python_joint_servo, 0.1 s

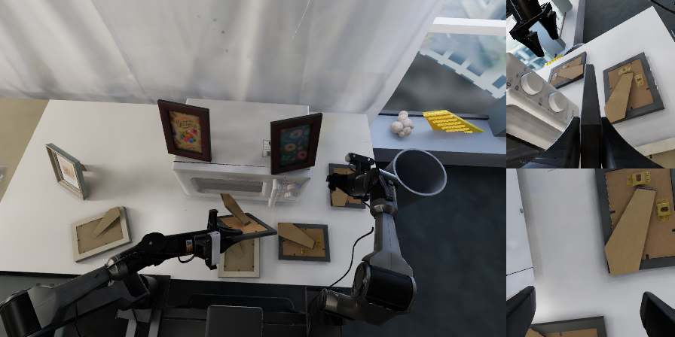R joints -13 91 -69 11 58 -4, 348 -328 178, 29 10 -95, -20 -97 -16, 81. L joints -43 63 -28 81 -23 -33, 153 5 236, 29 -88 -38, -83 -4 -55, 13. Camera 4 -38 992, 43 1 -90, 7 -100 2
right.servo_j([-0.235, 1.594, -1.203, 0.198, 1.017, -0.077])
right.gripper.move(0.081)
left.servo_j([-0.742, 1.091, -0.494, 1.406, -0.396, -0.574])
left.gripper.move(0.013)

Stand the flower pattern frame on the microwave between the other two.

right.servo_j([-0.249, 1.854, -1.412, 0.056, 1.017, 0.057])
right.gripper.move(0.082)
left.servo_j([-0.601, 1.056, -0.620, 1.452, -0.519, -0.968])
left.gripper.move(0.000)
